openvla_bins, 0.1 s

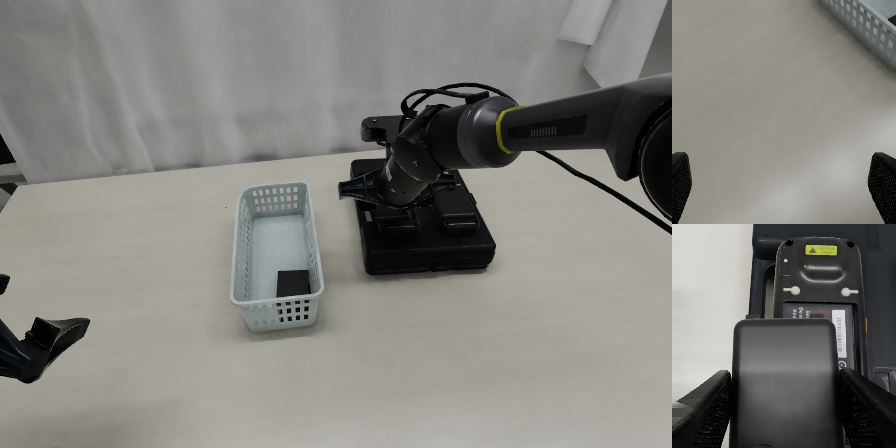R 80 -39 618, -7 21 98, 99 -8 9, 56. L -314 86 410, 14 2 99, 90 41 -14, 99. Camera 516, 0 -73 -69

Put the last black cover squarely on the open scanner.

130 128 129 128 129 129 131 128 128 128 128 128 128 255
